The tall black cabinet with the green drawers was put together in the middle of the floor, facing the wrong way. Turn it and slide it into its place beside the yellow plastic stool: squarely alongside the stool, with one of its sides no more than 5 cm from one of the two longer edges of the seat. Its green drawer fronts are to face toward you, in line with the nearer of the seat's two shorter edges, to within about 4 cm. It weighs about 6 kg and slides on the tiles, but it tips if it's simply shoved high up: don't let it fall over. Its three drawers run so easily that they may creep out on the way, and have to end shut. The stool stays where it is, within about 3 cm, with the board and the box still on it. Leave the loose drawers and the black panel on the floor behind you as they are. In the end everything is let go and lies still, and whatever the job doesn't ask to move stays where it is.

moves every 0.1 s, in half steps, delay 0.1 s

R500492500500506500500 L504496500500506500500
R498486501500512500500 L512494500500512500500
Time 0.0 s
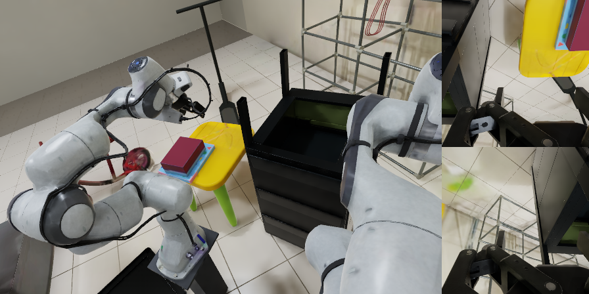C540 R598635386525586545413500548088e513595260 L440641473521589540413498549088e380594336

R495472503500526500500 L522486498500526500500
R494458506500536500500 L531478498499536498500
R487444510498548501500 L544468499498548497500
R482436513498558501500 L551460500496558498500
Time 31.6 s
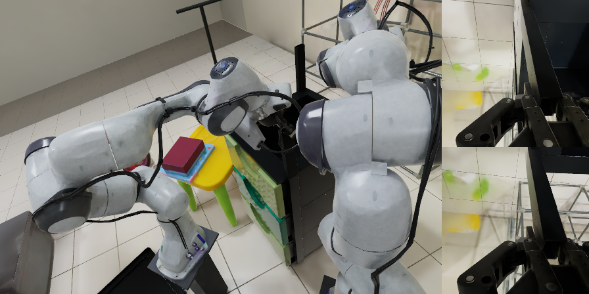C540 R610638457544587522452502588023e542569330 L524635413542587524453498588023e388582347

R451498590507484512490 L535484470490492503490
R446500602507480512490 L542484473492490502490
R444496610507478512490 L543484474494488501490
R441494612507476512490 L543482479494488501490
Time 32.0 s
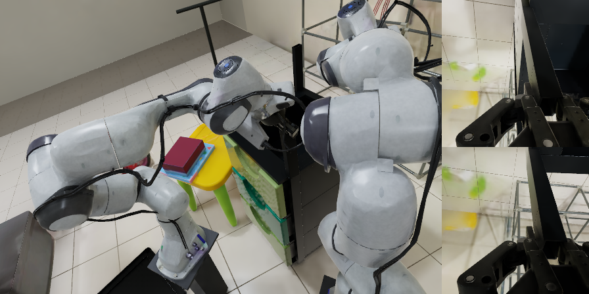C540 R610638460544587523450502586023e543569330 L525635413541588525450499587024e389581347

R436490612505476513490 L543478479496488500490
R435494611505478513490 L543480482496488500490
R436494608505478513490 L542480484496488500490
R435490606505480513490 L542476484496488500490
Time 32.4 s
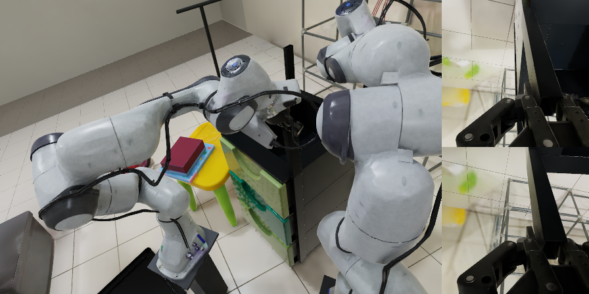C540 R608638469541587527442502581023e552570334 L528635415539588528442499582023e393581347

R434496604505480513490 L541480487496488500490
R433498603505480513490 L541476490496488500490
R432496601504480511490 L541478490496488500490
R431498599504480511490 L540482493496488500490
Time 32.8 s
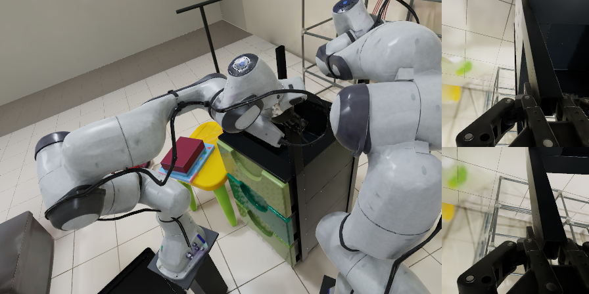C540 R605638476539587531435502576023e558572338 L530635417536588531436499577023e397580346

R428502598504480511490 L538482494496488500490
R428504598503480512490 L539480495496488500490
R427506597503482512490 L537480496496488500490
R426510595503482512490 L538482498496488500490
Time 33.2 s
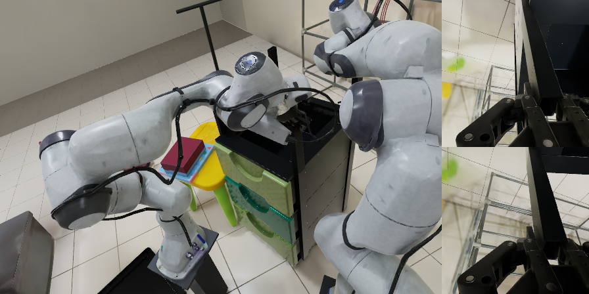C540 R602638484537587534430502571023e563575342 L532635419534588533431499572023e400580346

R421506603503480512490e539548574 L539482503496488500490
R414506614503478512490 L538480510497486499490
R411504613502478515490 L538480510497486499490
R413508605501480513490 L536482509496486500490
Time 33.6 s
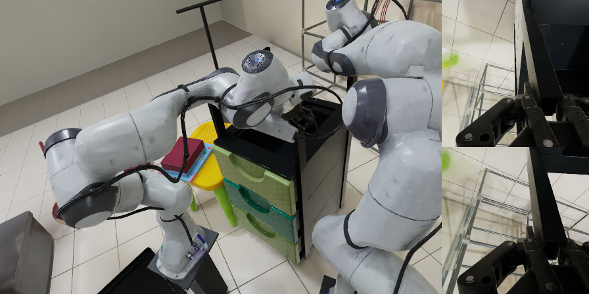C540 R599638491535587536425503566023e565578347 L533635421531588535426500567023e404579346

R417512596501482513490 L535486507496488500490
R417514591503484512490 L535486507496488500490
R414516593501482513490e520558577 L534488510496488500490
R406518605501480513490 L534490517497486499490
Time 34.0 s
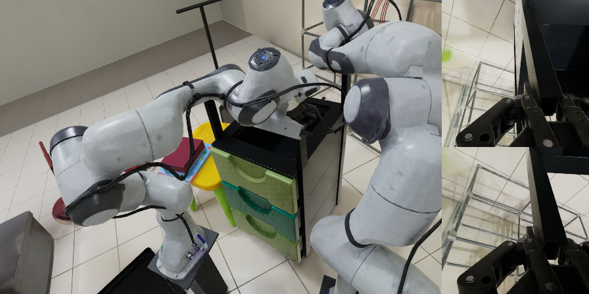C540 R596638497532587538421503561023e568581352 L535635423529588537422499562024e408579346

R407518602501482513490 L532486518496486500490
R416518582501486513490 L528484509496492500490
R423520569501490513490 L528484504496494500490
R426522560501492513490 L526488501496496500490
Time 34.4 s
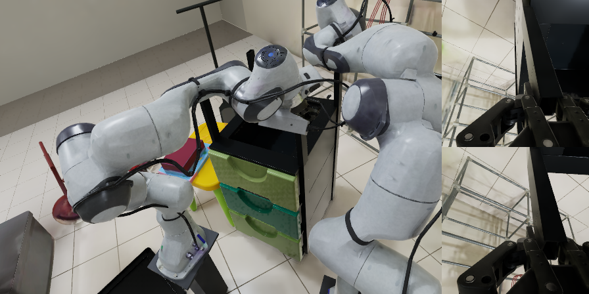C540 R591638505530587541416503555023e569586358 L536635427527588540417500556023e411578347

R429518556501492513490 L526484496
R431520548499494514490 L524480493496498500490
R431522548499494514490 L524482493
R431520548499494514490 L524480493496498500490
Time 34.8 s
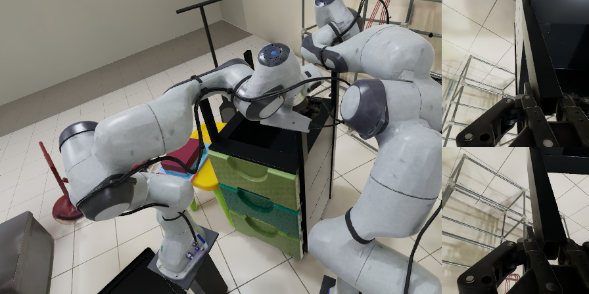C540 R590638509528587542415503552023e569588361 L537635429525588540416500554023e413578347

R429520549500494512490 L524476493
R428520547500494512490 L524472493496498500490
R430520546500494512490 L524476493
R433520540500494512490 L522476489
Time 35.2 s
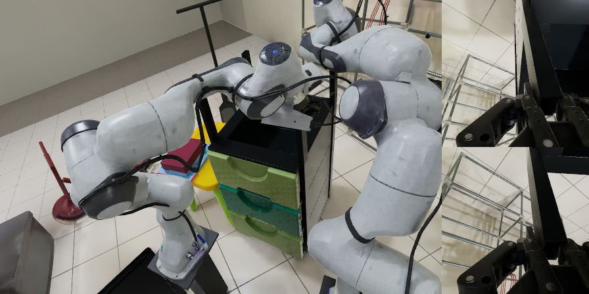C540 R588638511527587542414503550023e569590363 L537635430524588541415500552023e414578348

R437522535498496513490 L522478487
R440522531498498513490 L521474485
R440522531498498513490 L521474485
R500500500500500500490 L500500500500500500490
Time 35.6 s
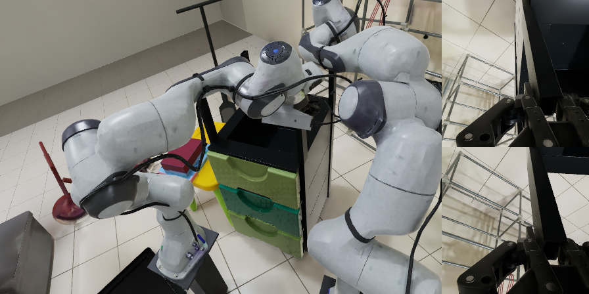C540 R588638512527587542413503550023e569591364 L537635431524588541414500551023e414578348

hold
hold
hold
hold
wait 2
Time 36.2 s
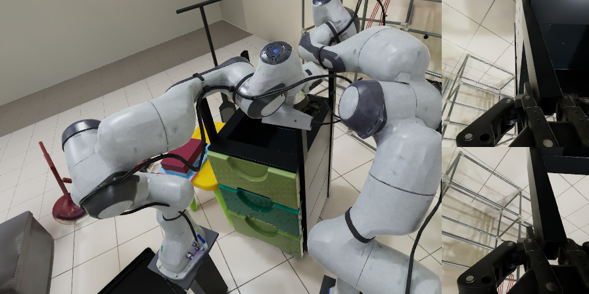C540 R588638512527587542413503549023e569591364 L537635431524588541414500551023e414578348

hold
hold
R500500500500502500539 L500500500500500500538
R500500500500502500539 L500500500500500500538
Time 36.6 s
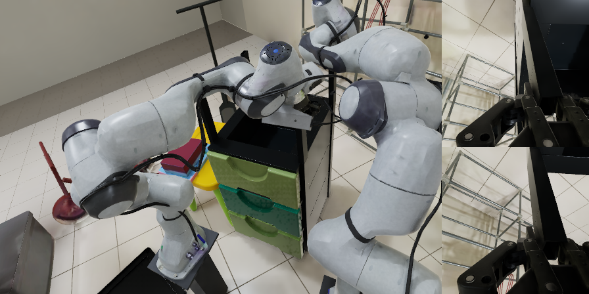C540 R588638512527587542413503549023e569591364 L537635431524588541414500551023e414578348

R500500500500502500539 L500500500500500500538
R503504498498502501530 L498500501500500500529
R512512497497504499517 L497498507500498500516
R517516497496504500505 L495496508
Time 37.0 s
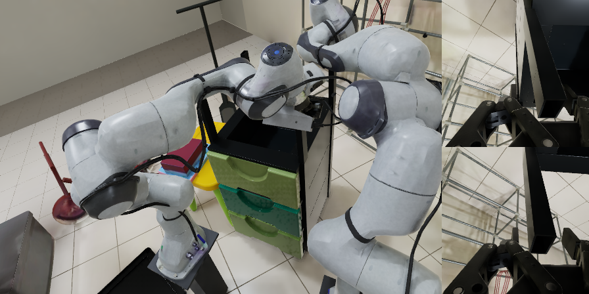C540 R585636513526586544412502548057e569590364 L538636430524588540415500552057e415578348

R517518497 L495496508
R514518496 L496496505
R514518496 L496496505
R514518496 L496496505
R514518496 L496496505
R514518496 L497496502
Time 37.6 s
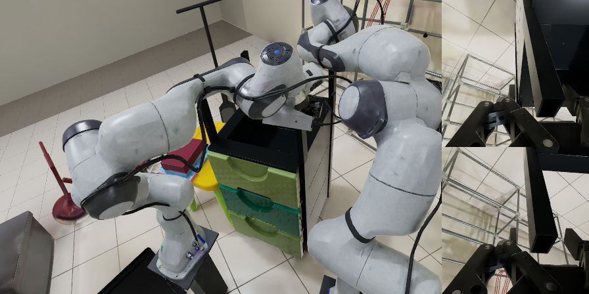C540 R586636513527586544412503548062e569590364 L537635431524588541414500551061e415578348

R511516498
R501498495499502503526 L487494482
R492482491501502502526 L477492465
R484452472501502502526 L451490434
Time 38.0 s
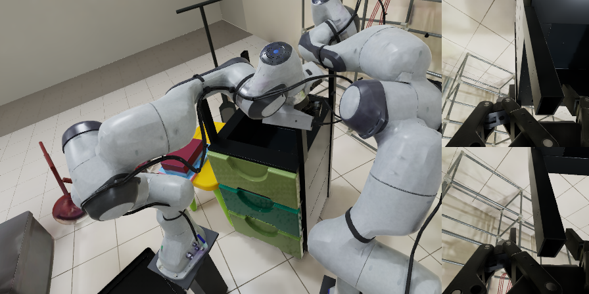C540 R587637512527587542413504549063e569590364 L537635431524588541414500551061e415578347

R477428453501502502513 L428492406501500502500
R473404416 L400510387503494501500
R469392381498500501500 L382526379506488499500
R478408346 L376566397510484497500
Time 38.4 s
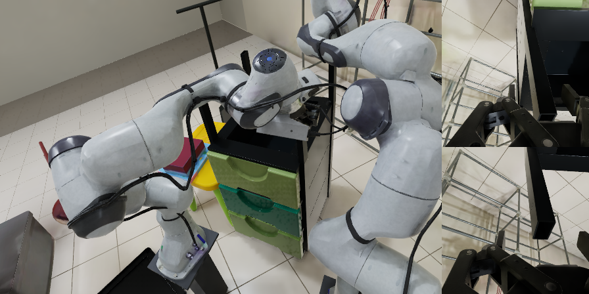C540 R585627508526586544413501549088e568586358 L531634417524588540414500551061e405584340

R491428321495498499500 L378596416511484496500
R509462308495500496500 L392628448511482496460
R528486304496502493500 L407646469511482496460
R549508304497506488500 L431656490513484495460
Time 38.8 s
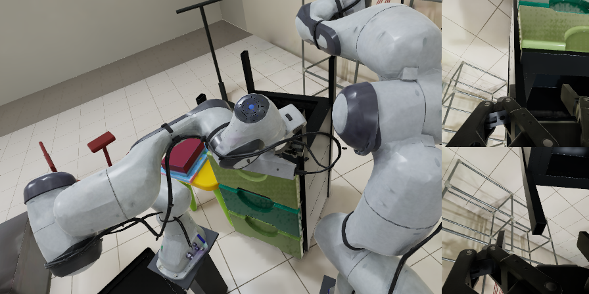C540 R580613486517588544410496543088e556573339 L516648403522586545410500544052e390596329

R560510304499510487500e288486375 L445660502513484495460
R564504306505510488500e322504377 L458664508510486494471
R556496313508508493500 L467664510510486494479
R550498322511504498500 L477664512509488495490
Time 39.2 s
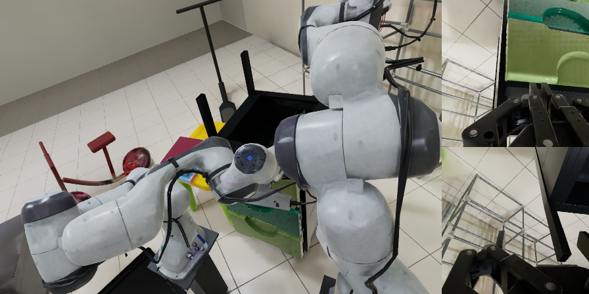C540 R588616459521590539410502543088e530569323 L508673403520583553407500536005e386605324

R548504327512500500500 L486666511507490496500
R545510329510498501500 L497670514502494499500
R543512330510498501500 L505674513
R540512332509498504500 L515664514490500503500
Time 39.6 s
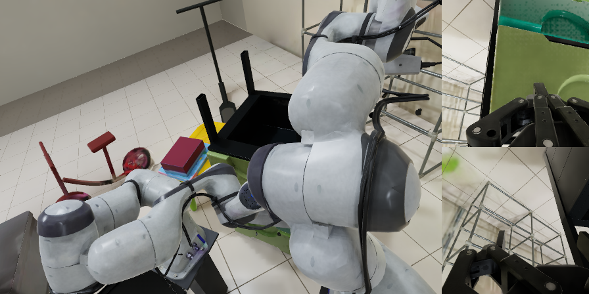C540 R598619434522589539410504543088e517571310 L506696408519577561405500530000e395607320

R536512334510498506500 L523654515486500504500
R529510353510496506500 L532620507483502503500
R522508373512496505500 L538592498484502500500
R509504406512496505500e472530433 L548558502484504500500
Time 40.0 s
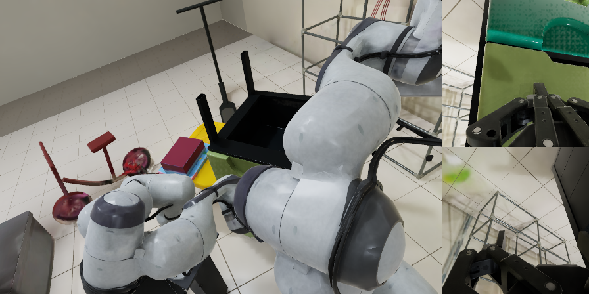C540 R607622410521590538409504542088e510575300 L506717417517576562404498528000e420606320

R502500429512496505500e480524442 L553538508486506499500
R493494460511496503500 L549520501487508498500
R489492478510498501500 L545510494489508497500
R488490491510498501500 L537502485489508497500
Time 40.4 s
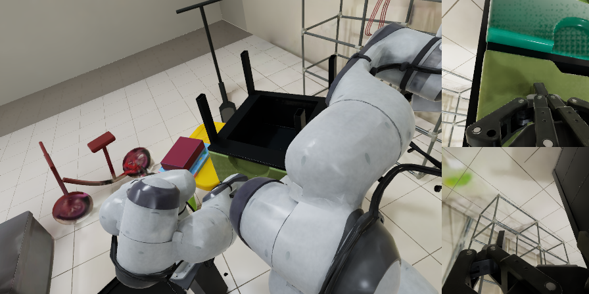C540 R610624400520590540409502541088e507577295 L510723423515578561404498527000e435605324

R488488495508500502500 L537496485492508498500
R488486495510500501500 L537490487493510497500
R489486497509500499500 L539490491495510496500
R489486497509500499500 L537488492497508495500
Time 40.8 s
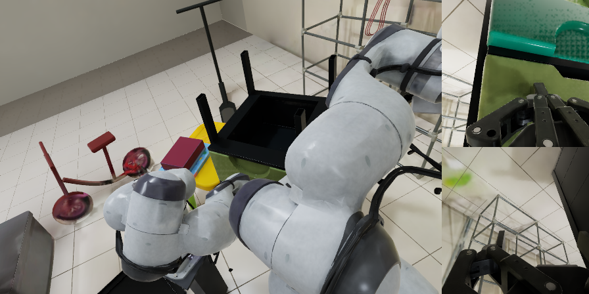C540 R610624399519590540409502541088e507578295 L511725423514579559404498527000e439604326

R489486497510500501500 L537486492497508495500
R489486497509500499500 L537486492497508495500
R489486497509500499500 L537486492497508495500
R489486497510500501500 L537486492497508495500
R489486497510500501500 L537484492497508495500
R491486496509500499500 L537484492497508495500
R491486496509500499500 L537484492497508495500
R491486496509500499500 L537484492497508495500
R491486496509500499500 L537484492497508495500
R491486496510500501500 L537484492497508495500
R491488496507500500500 L537484492497508495500
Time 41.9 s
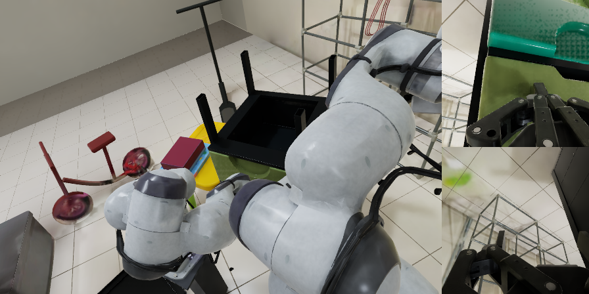C540 R610624399519590540409502540088e507578294 L511726423514580558404498527000e439603327

R492490498507500500500 L537484492497508495500
R494494501 L537484492497508495500
R497496502 L537484492497508495500
R497496502 L537484492497508495500
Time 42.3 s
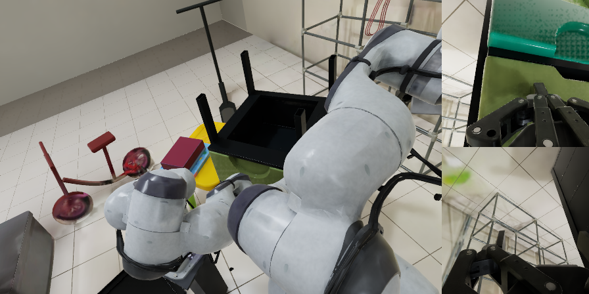C540 R609623398520589541408501540088e506579293 L511726423514580558404498527000e439603327

R498496504 L537484492497508495500
R498496504 L537484492497508495500
R498496504 L537484492497508495500
R498496504 L537484492497508495500
R498496504 L537484492497508495500
R498496504 L537484492497508495500
R498498504 L537484492497508495500
L537484492497508495500
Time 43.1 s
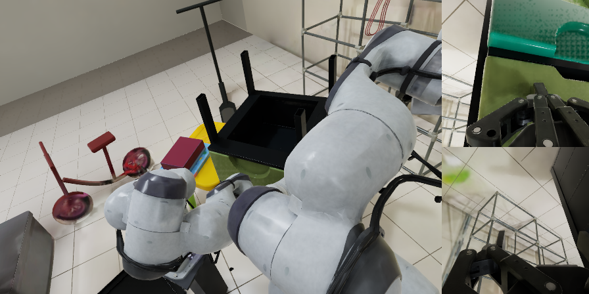C540 R609623398519588542408501540088e506579292 L511726423514580558404498527000e439603327

L537484492497508495500
L537484492497508495500
L537484492497508495500
L537484492497508495500
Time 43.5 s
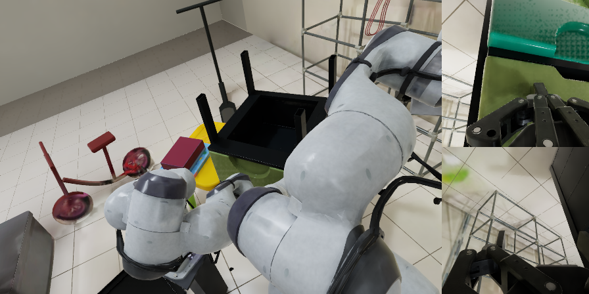C540 R608623398519588543409500540088e506579292 L511726423514580558404498527000e439603327

L518508459497508495500
L498530427497508495500
L487572412497508495500
L483604408498508497500
L489626427501506495500
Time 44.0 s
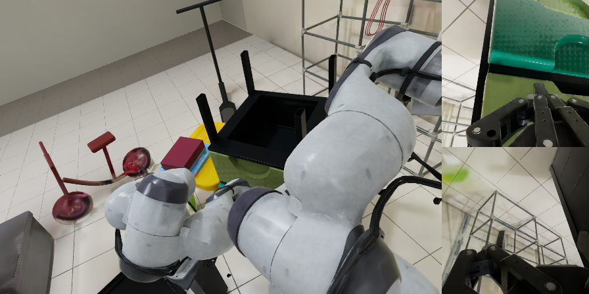C540 R608623399519588543409500540088e506579292 L509732416515581557404498528000e440606326

L501636451502504496500
L519644470501504495500
L532650479501504495500
L541652487499504494500
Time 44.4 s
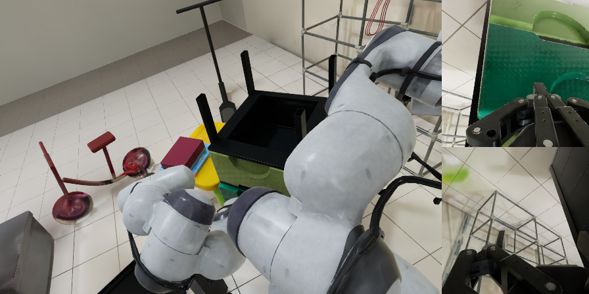C540 R608623399519588543409500540088e506579292 L503752411515580558404497529000e449617324

L548652490498504492500
L559630502499506491500
L569610510498506489500
L575568513498506489500
